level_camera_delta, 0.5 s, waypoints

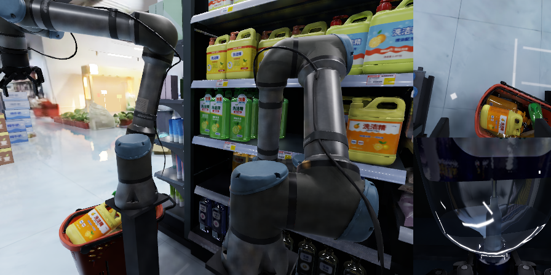R 532 319 937, 64 -21 74, -76 1 65, 35. L -713 8 817, -24 93 28, 53 -12 84, 88. Camera 538, 0 21 98, 100 0 0

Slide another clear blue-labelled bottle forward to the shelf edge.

R455502411499478500465 L500500500500500500500
